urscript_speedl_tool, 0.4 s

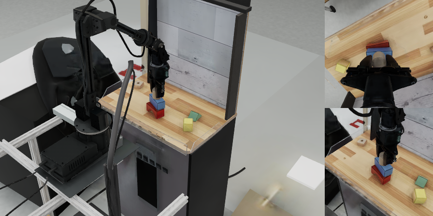R -19 727 1097, -1 100 -2, -39 2 92, 28. Camera 810, 0 59 81, 100 0 0

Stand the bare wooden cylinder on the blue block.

speedl(in_tool([-0.003, 0.001, -0.003, -0.02, 0.00, 0.01]), a=5)
rq_move(2)
